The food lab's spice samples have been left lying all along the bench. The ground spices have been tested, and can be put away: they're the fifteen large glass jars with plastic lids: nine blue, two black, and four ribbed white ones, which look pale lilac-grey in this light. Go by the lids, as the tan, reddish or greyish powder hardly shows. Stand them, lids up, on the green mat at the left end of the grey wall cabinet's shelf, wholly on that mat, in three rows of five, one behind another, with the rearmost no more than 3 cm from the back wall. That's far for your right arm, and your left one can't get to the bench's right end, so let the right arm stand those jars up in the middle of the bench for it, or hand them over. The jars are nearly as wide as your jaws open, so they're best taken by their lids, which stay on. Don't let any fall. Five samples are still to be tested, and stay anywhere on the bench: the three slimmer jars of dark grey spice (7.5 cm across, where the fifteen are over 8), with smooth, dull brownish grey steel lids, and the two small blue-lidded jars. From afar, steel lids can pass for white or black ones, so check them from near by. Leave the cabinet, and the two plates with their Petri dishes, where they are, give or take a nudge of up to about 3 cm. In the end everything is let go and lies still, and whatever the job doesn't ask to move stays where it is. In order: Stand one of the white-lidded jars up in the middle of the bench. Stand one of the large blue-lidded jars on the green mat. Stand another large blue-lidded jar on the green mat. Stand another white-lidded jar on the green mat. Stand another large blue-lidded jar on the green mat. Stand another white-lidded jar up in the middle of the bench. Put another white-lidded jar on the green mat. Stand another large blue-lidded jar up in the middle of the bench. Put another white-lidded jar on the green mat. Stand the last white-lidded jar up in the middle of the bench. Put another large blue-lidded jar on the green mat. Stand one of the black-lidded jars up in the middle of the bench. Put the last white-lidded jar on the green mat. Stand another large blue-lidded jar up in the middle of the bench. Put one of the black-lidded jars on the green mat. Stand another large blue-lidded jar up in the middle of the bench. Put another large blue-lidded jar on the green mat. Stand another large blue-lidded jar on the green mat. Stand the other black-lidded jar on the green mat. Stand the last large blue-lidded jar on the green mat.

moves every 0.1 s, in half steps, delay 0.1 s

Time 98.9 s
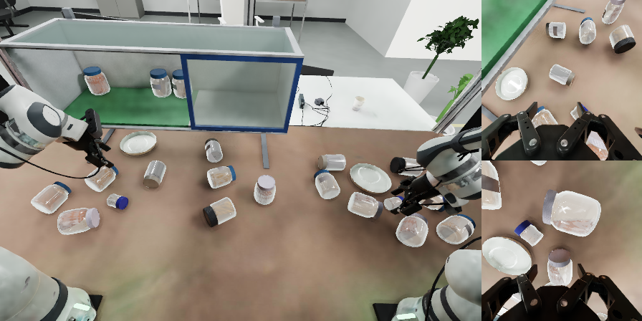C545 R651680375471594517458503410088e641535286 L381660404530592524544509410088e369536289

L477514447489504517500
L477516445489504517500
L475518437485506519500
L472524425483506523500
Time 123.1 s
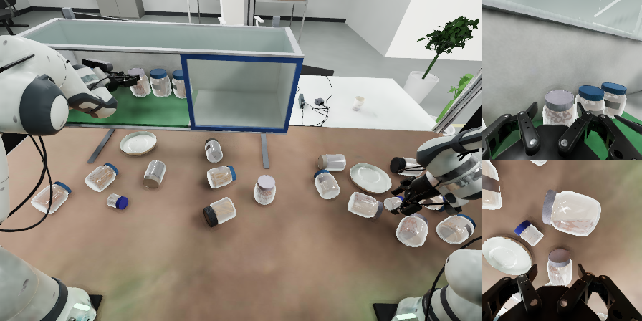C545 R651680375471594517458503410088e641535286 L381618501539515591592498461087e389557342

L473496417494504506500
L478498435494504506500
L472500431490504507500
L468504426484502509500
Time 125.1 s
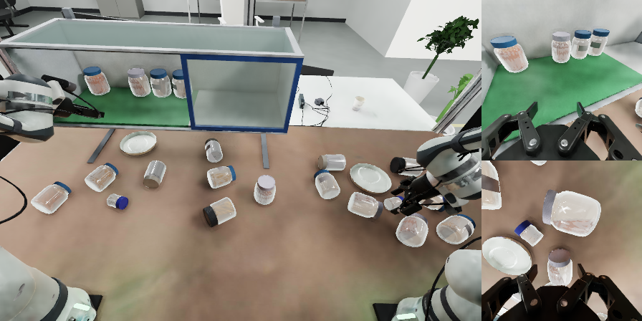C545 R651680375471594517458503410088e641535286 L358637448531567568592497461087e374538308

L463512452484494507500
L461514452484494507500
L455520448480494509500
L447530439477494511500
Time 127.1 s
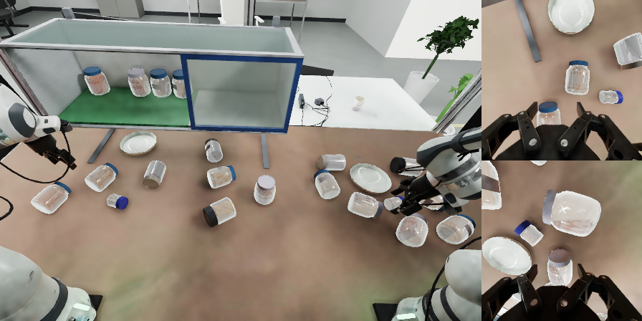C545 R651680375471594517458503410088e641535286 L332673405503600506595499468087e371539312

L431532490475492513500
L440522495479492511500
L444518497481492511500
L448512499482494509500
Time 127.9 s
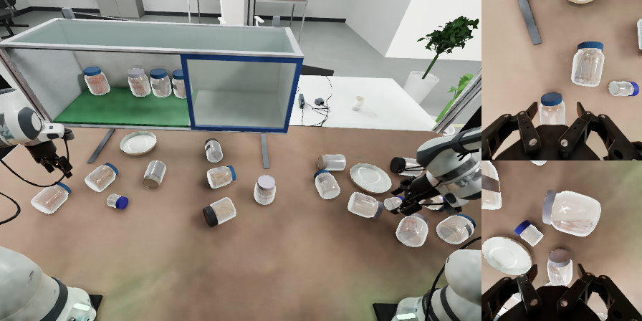C545 R651680375471594517458503410088e641535286 L327679401499600495595499469087e374542320

L454508501486492509500
L456504504490494509500e498516532
L458500508492494506500
L462498510492494506500
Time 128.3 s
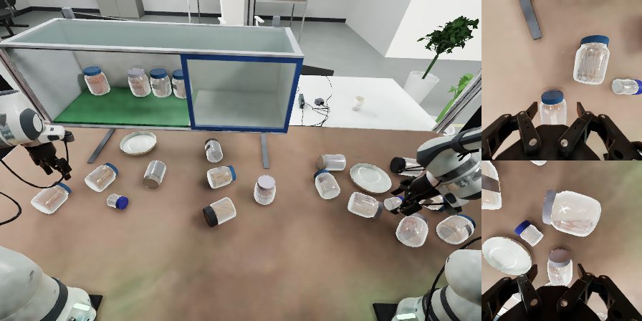C545 R651680375471594517458503410088e641535286 L325680400498600492595500469087e374543322

L464496510494494504500
L466498510494494504500
L471498512494496504500
L478500509496498504500
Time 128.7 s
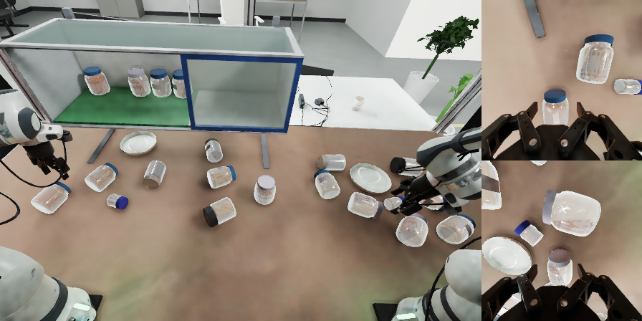C545 R651680375471594517458503410088e641535286 L322679400497599490596500471087e373543323

L488502507
L498502504
hold
L504498498
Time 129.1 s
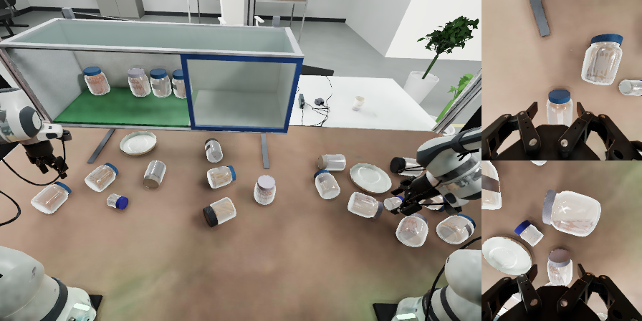C545 R651680375471594517458503410088e641535286 L320680401495599488596501472087e374544325

L502496498
L502496498
L502496498
L502496498
L502496498
L502496498
L502496498
L504496498
L504496498
L504496498
L504498496
L504498496
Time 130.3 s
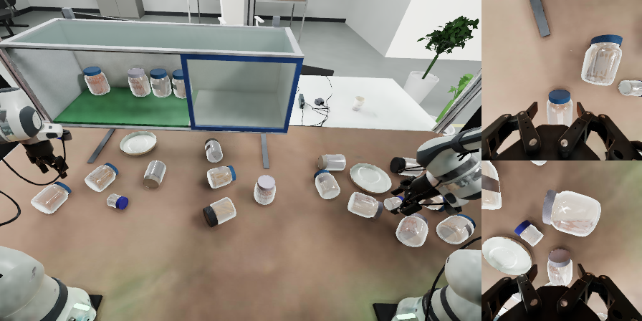C545 R651680375471594517458503410088e641535286 L320680401495599489596501472087e374544325

L502500494
L502502494
L502502496
hold
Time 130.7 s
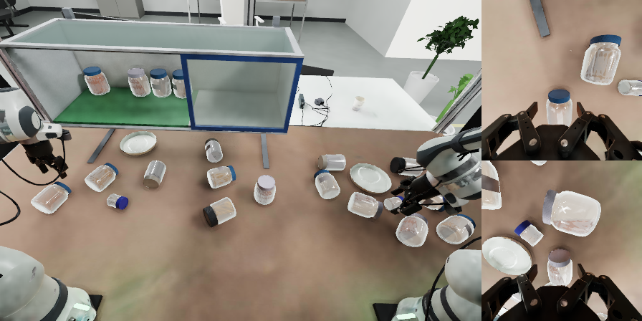C545 R651680375471594517458503410088e641535286 L321680401496599489596501472087e373544324

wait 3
L498524498
L498550496
L496572494
L494586498
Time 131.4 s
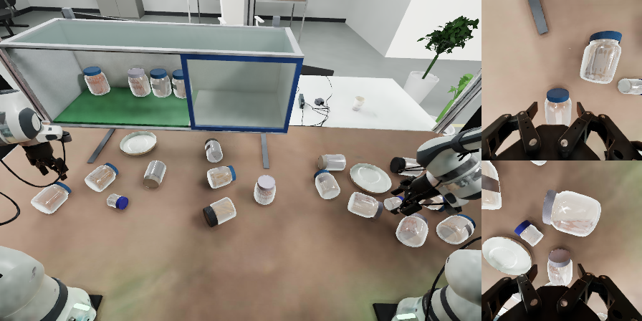C545 R651680375471594517458503410088e641535286 L321682399496599488596501471087e374545326

L490586503
L488580507
L487570511
L489560511
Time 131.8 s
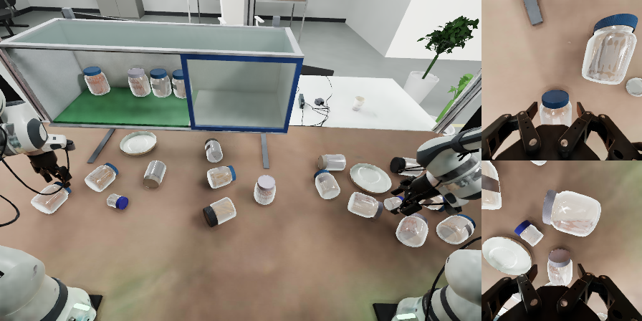C545 R651680375471594517458503410088e641535286 L321691397496599488596501471087e374547330

L489552513
L491540513
L491538513
L491538515
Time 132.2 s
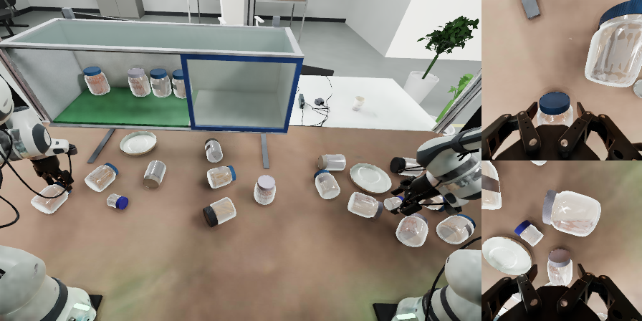C545 R651680375471594517458503410088e641535286 L321695397495599488596501471087e374549333

L491540513
L491542513
L491540513
L491536513
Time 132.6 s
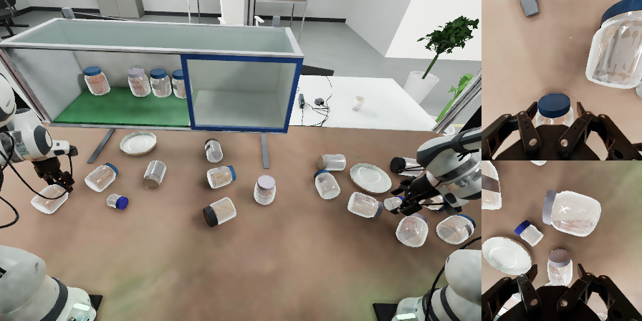C545 R651680375471594517458503410088e641535286 L321697397496599488596501471087e374550334

L491534513
L491530513
L491528515
L491526515
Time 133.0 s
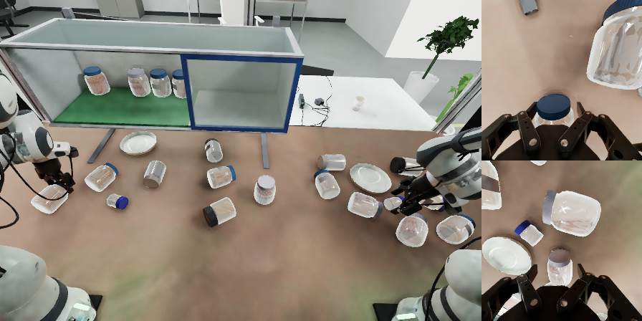C545 R651680375471594517458503410088e641535286 L321698396496599488596501471087e374551335

L491526515
L491524513
L491518511
L494510508
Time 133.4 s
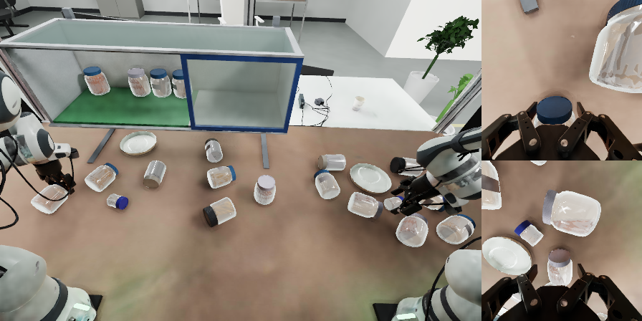C545 R651680375471594517458503410088e641535286 L320701397496599489596501471087e374552337

L496502506
L500496504
L502492500
L504494498
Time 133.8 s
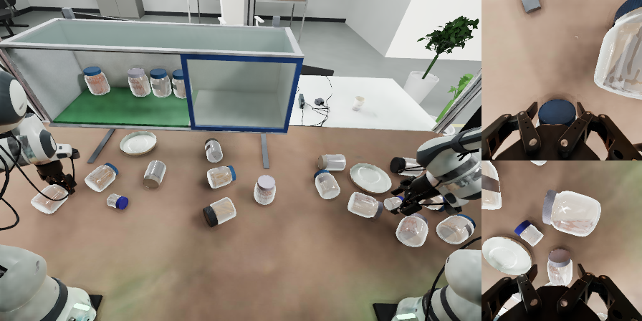C545 R651680375471594517458503410088e641535286 L319702399495599489596501471087e374553339

L504494496
L504494496
L504494496
L504494496
L504494496
L504494496
L504494496
L504494496
L504496494
L504498492
L504500492
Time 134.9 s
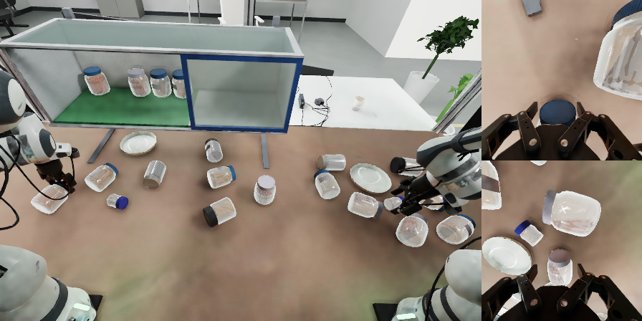C545 R651680375471594517458503410088e641535286 L320701399495599489596501472087e374553338

L502500494
hold
hold
hold
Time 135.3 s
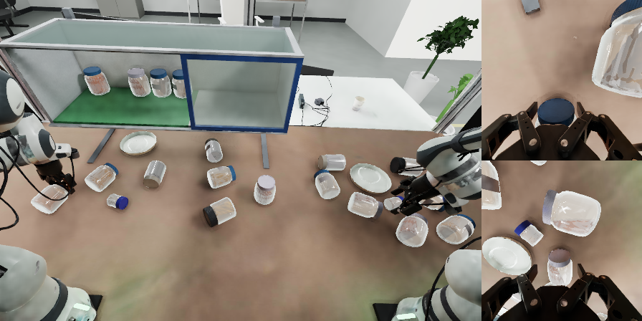C545 R651680375471594517458503410088e641535286 L320701398496599489596501472087e374553338

hold
L500500500500500500474
L500500502500500500474
L500500502500500500475
L500500502500500500491
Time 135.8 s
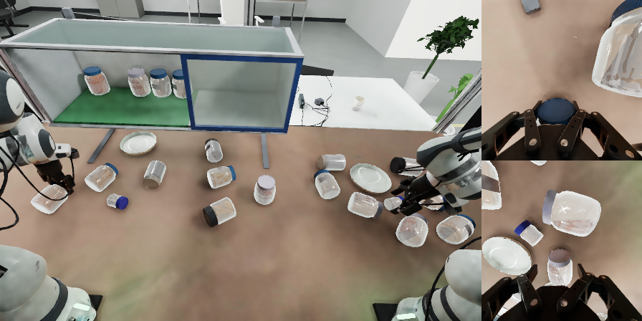C545 R651680375471594517458503410088e641535286 L320701398496599489596501472070e374553338

L500500500500500500492
L500500500500500500492
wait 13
L500490502
L500480502
L504456506506498498490
L507434510512498497490
L515408517522496493490
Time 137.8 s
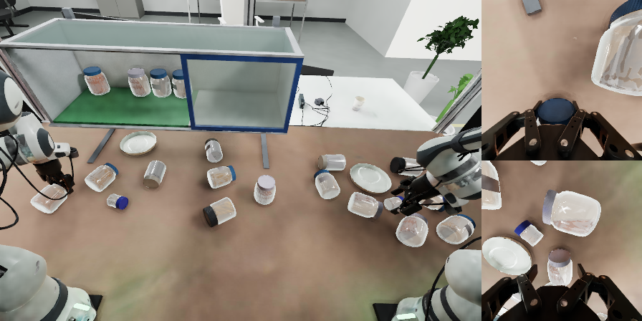C545 R651680375471594517458503410088e641535286 L320698399497600491596501473070e373550335

L525390519532496490490
L535382522541496488490
L541378526549494485490
L542384530553494485490
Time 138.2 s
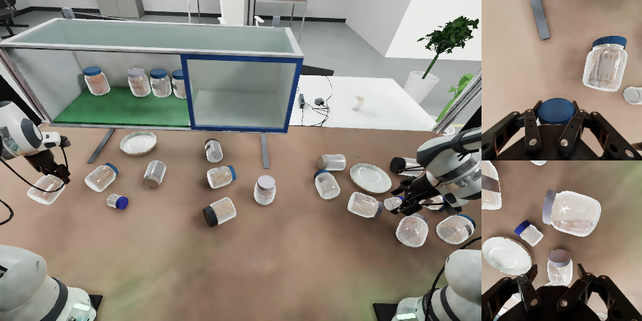C545 R651680375471594517458503410088e641535286 L323683403503600507597499475070e371544322

L540390530555492485490
L536394532555492487490
L534396534555492489490
L536390538553492489490
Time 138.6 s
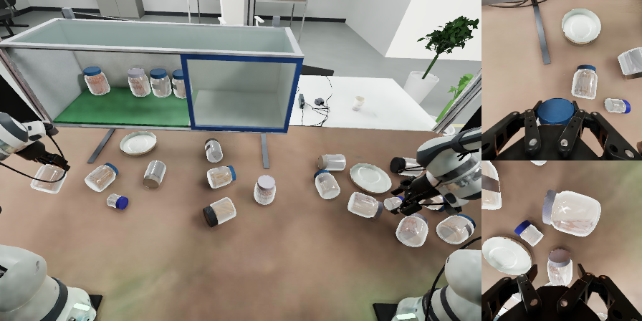C545 R651680375471594517458503410088e641535286 L328669407511594533597496478070e369538305

L540384542553492489490
L547372546553492487490
L549362545553492485490
L551352545551492481490
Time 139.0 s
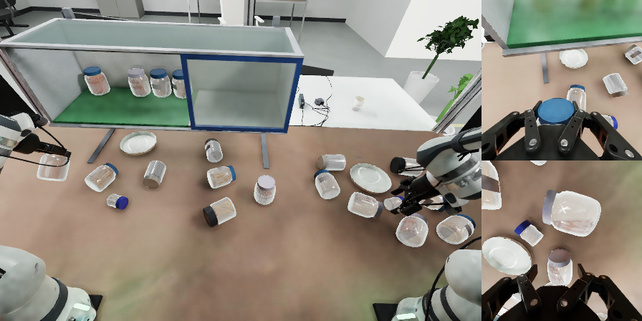C545 R651680375471594517458503410088e641535286 L335653413517581556598494479070e367536292

L550344543549494479490
L552338543543496476490
L552336541539498476490e479514409
L552336543533498474490e484514427
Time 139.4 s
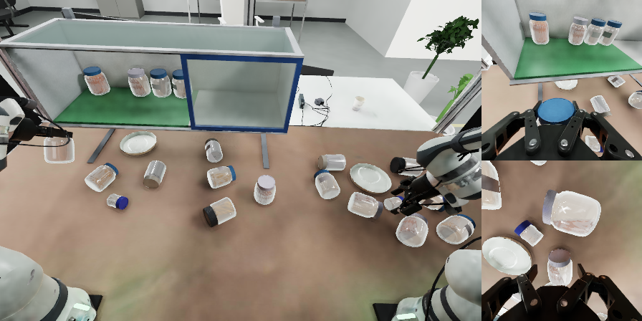C545 R651680375471594517458503410088e641535286 L343633419525565571597487478070e363537278

L555336549531500472490
L552344567530500470490
L551352581530500470490
L543382596531500474490
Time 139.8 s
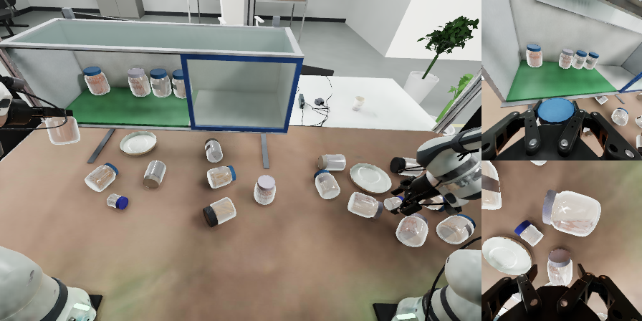C545 R651680375471594517458503410088e641535286 L352613425535550580594477473070e360539272

L534408604531500480490
L519436591525500487490
L506464600522500491490
L500480612524498493490
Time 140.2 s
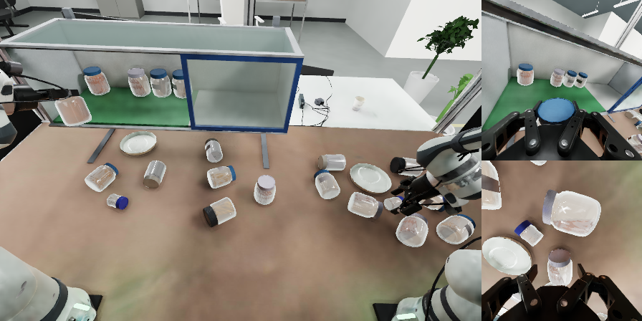C545 R651680375471594517458503410088e641535286 L358603435541533585590471468070e357539277

L496490616522498497490
L495502624522496501490
L495508630520496503490
L497512634520494505490
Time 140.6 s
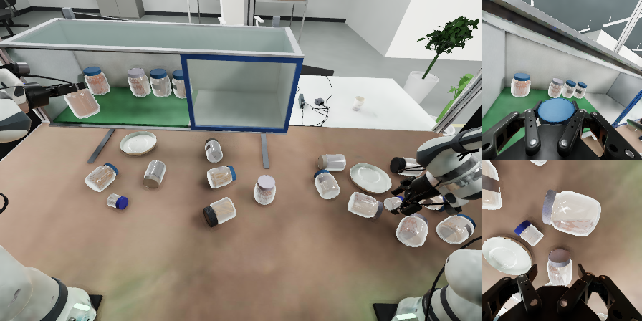C545 R651680375471594517458503410088e641535286 L359602447543518589588470464070e361537290

L496512610514496505490
L500514612513494509490
L500510614513492511490
L503508622515490511490
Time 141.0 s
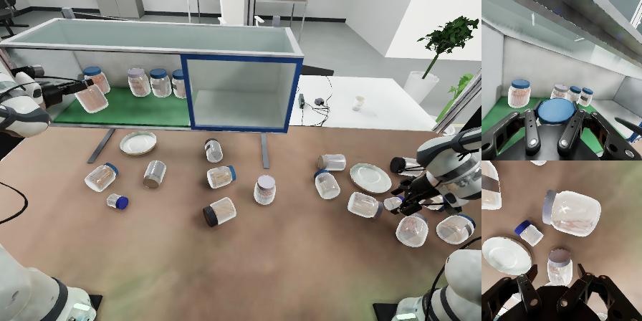C545 R651680375471594517458503410088e641535286 L359605460540511591590474464070e370538306

L503506598511492509490
L506510602507488514490
L508510608505484518490
L512506606505484518490
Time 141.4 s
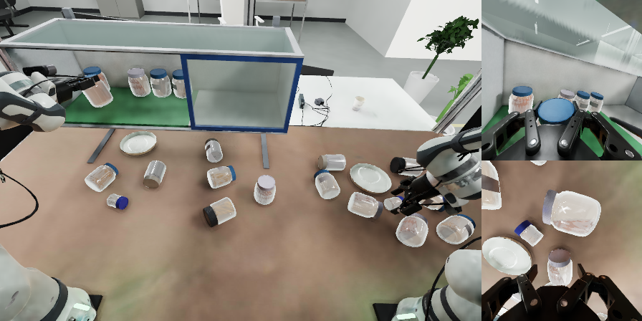C545 R651680375471594517458503410088e641535286 L358605471534506594593480468070e378541317

L512512613501480522490
L513516619497474524490
L511518620493474524490
L515520619493478522490e557562589
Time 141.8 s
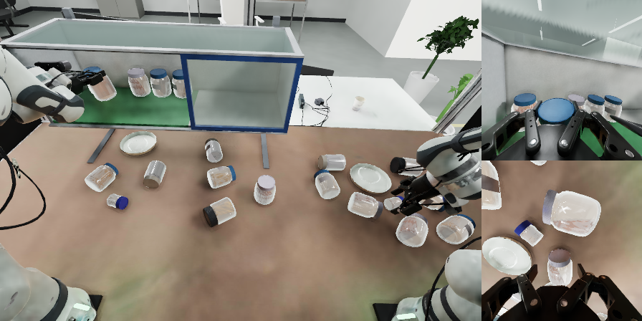C545 R651680375471594517458503410088e641535286 L358606484522507597597490478070e385546327

L514520611493482518490e551566587
L510522602495484516490
L501522590495486512490
L498522574497488510490
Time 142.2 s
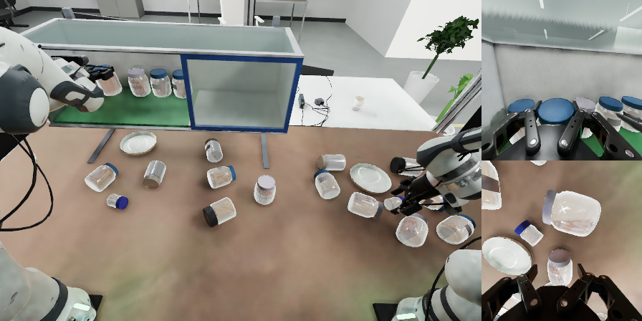C545 R651680375471594517458503410088e641535286 L360607496515510598599497485070e391552335

L498522564496490506490
L499520556496492504490
L501518550496494502490
L503518546
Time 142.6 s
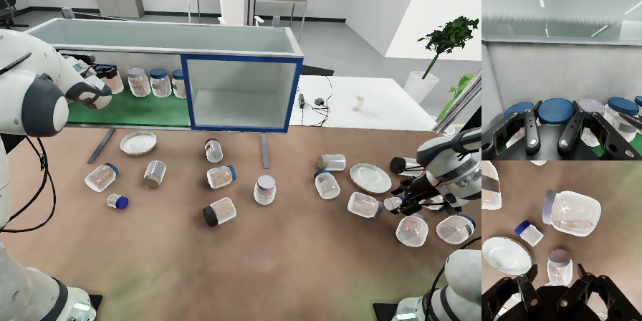C545 R651680375471594517458503410088e641535286 L359608502512511599599501488070e393556340

L502518544
L504520544
L504520544498494498490
L504520538498496498490
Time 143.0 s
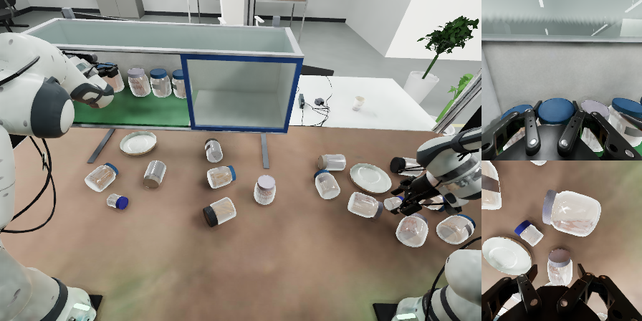C545 R651680375471594517458503410088e641535286 L359609505511511599599501489070e394559343

L506520532496496498490
L505518526496496496490
L505516524496496496490
L505516522496496496490
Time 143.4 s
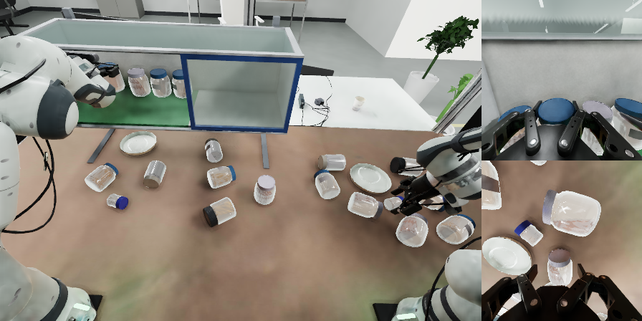C545 R651680375471594517458503410088e641535286 L359609506511511599599502489070e394560344

L505516522496496496490
L505514520
L503510516
L501506510
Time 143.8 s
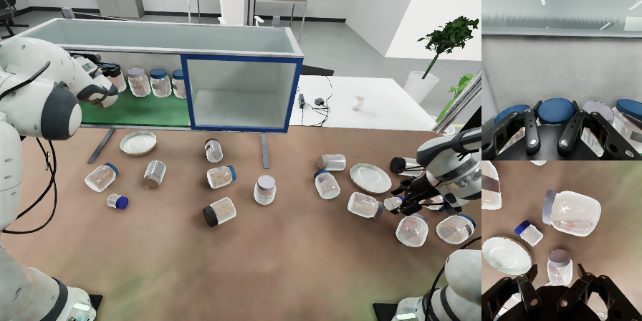C545 R651680375471594517458503410088e641535286 L360611508510513599600500490070e394562346

hold
L498496498
L498494496
L500494494
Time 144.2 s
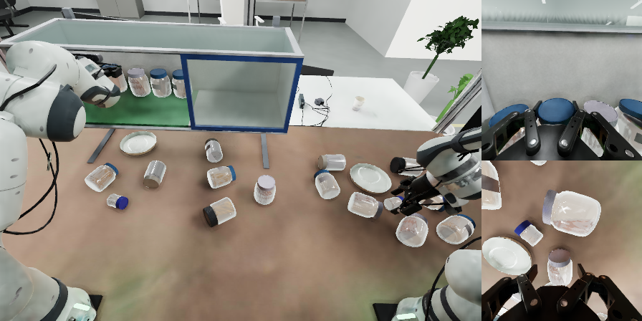C545 R651680375471594517458503410088e641535286 L360612510509513599600500490070e395563347

L500496494
L502496494
L502496494
L502496494
L502496494
L502496494
L502496494
L502498494
L502500494
